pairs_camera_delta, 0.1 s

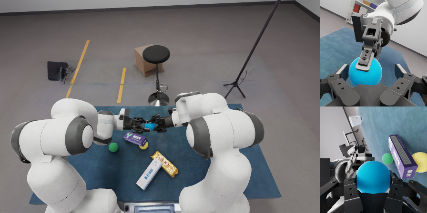R -62 122 1022, -93 25 27, 35 80 48, 48. L -68 122 1008, 97 13 19, 11 45 -88, 85. Camera 1069, -3 -62 -79

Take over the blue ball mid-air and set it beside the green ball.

R: rotation rx=+0.1 ry=-0.1 rz=+0.0 grip=-40 | L: position x=+7 y=+0 z=+13 rotation rx=+1.1 ry=-0.8 rz=-0.4
